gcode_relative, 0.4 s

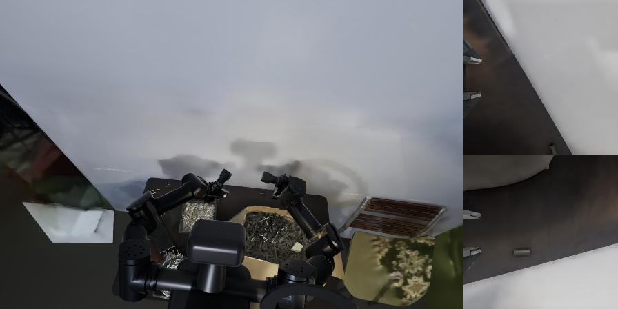R 517 -251 141, 11 21 -97, 97 -23 6, 33. L 512 30 119, 47 -25 -84, -53 -85 -4, 31. Camera -82 -44 1357, 57 4 -82, 11 -99 3

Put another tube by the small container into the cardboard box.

T1 G91 G1 X26.9 Y13.9 Z-29.7 A5.1 B-2.5 C-5.5 S32.5
T2 G91 G1 X-24.9 Y-27.7 Z25.2 A1.3 B0.0 C-4.7 S0.0
